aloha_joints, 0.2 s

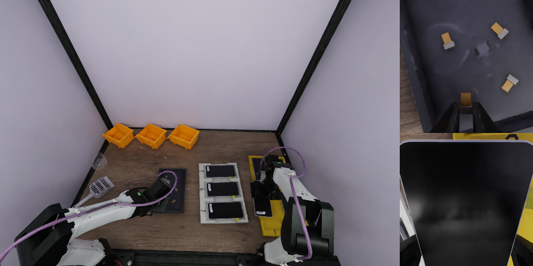R joints -9 89 58 -58 0 -5, 258 -343 70, 1 0 -100, -7 -100 0, 76. L joints -45 81 40 -25 -14 -26, 241 129 48, 45 -10 -89, -26 -96 -3, 11. Camera -83 -48 859, 69 0 -73, 2 -100 1
[-0.788, 1.417, 0.695, -0.431, -0.240, -0.452, 0.13, -0.150, 1.560, 1.018, -1.009, -0.006, -0.086, 0.87]

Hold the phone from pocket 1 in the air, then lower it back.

[-0.780, 1.410, 0.790, -0.509, -0.163, -0.339, 0.08, 0.008, 1.575, 1.078, -1.057, -0.012, 0.237, 0.40]
